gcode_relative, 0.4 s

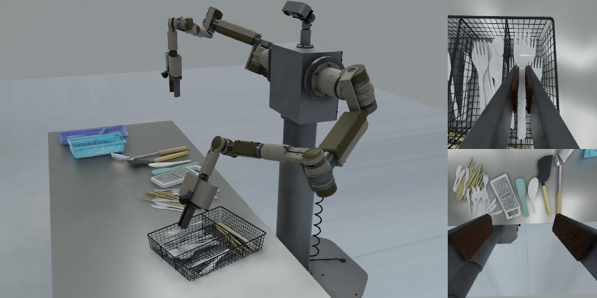R 426 -388 382, -1 -1 -100, -4 -100 1, 84. L 580 268 79, 48 15 -86, 31 -95 0, 7. Camera 952 1671 878, -33 -88 -34, -94 35 0

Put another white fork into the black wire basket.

T2 G91 G1 X-1.2 Y-1.3 Z-23.1 A-0.3 B0.1 C-0.5 S21.4
